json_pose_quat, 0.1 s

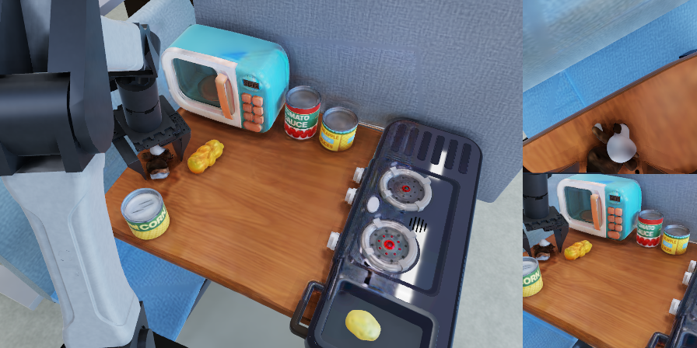R 321 171 16, 8 19 -98, 88 -47 -2, 71. Camera -17 -184 577, 56 26 -79, 42 -91 0
{"arm": {"position": [0.321, 0.171, 0.016], "rotation": [0.061, -0.853, -0.512, -0.083], "gripper": 0.071}}

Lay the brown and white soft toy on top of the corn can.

{"arm": {"position": [0.319, 0.174, 0.015], "rotation": [0.056, -0.854, -0.510, -0.082]}}
